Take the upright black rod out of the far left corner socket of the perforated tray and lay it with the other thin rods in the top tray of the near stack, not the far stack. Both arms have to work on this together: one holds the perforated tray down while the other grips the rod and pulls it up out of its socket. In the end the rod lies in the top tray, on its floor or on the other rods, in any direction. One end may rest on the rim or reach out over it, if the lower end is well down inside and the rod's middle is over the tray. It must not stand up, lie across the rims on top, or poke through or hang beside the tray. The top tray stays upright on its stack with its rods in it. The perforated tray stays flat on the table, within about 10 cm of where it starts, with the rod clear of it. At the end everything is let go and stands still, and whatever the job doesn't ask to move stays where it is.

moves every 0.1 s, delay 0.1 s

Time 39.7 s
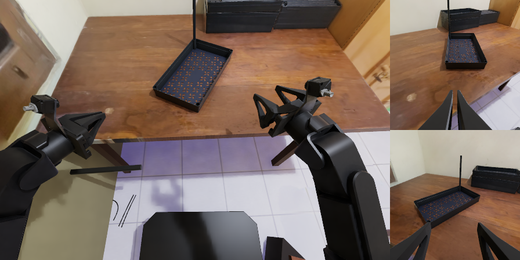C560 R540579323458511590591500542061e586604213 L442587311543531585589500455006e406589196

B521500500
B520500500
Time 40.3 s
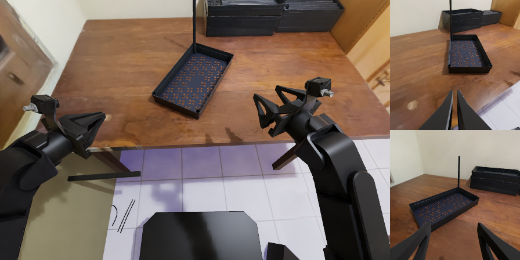C560 R540579323458511590591500542061e586604213 L442587311543531585589500455006e406589196

B520500500
B520500500
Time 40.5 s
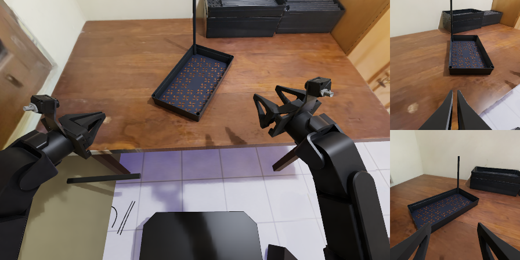C560 R540579323458511590591500542061e586604213 L442587311543531585589500455006e406589196

B521500500
B521500500
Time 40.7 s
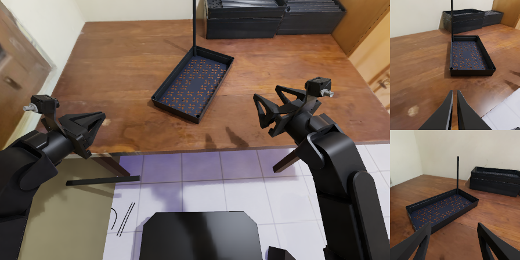C560 R540579323458511590591500542061e586604213 L442587311543531585589500455006e406589196

B521500500
B520500500
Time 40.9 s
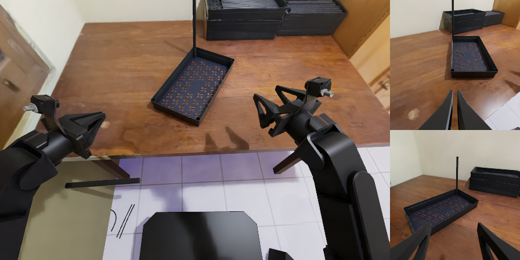C560 R540579323458511590591500542061e586604213 L442587311543531585589500455006e406589196

B520500500
B520500500
